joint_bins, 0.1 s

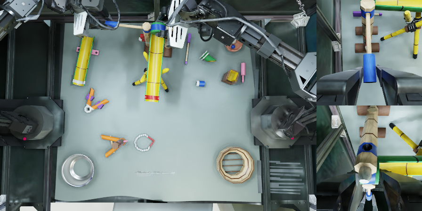R joints -38 17 -10 12 54 143, 304 -6 195, 16 47 -87, -99 10 -13, 30. L joints 62 7 8 139 -65 -95, 322 154 190, -6 -64 -76, -99 13 -3, 17. Camera 3 -2 854, 7 0 -100, 0 -100 0

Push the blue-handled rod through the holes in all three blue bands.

128 128 128 128 128 128 0 128 129 127 128 128 127 52
